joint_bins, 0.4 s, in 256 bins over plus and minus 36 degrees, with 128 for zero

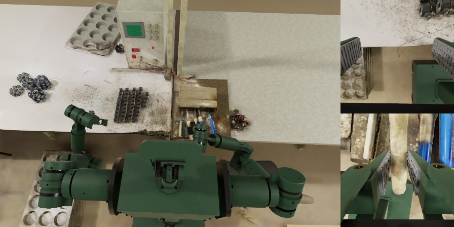R joints 141 -100 22 102 30 -118 -106, 379 -112 68, 34 4 -94, 14 -99 1, 23. L joints -109 -86 109 -139 -7 139 -23, 396 435 104, 29 0 -96, -2 -100 -1, 85. Camera -131 0 1200, 49 1 -87, 4 -100 1

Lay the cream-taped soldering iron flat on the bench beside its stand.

127 124 129 138 129 116 134 30 128 128 128 128 128 128 128 255
